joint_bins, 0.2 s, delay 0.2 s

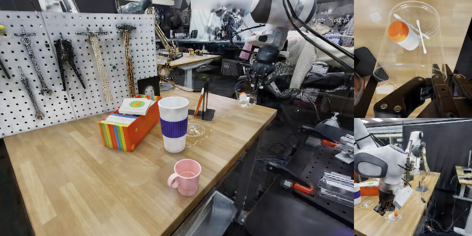R joints -39 11 13 -143 24 142 -147, 399 -147 116, -1 31 -95, -99 -13 -4, 10. Camera 111 532 346, 67 -58 -46, -67 -75 -2

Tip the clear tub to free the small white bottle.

146 132 109 123 68 155 176 0
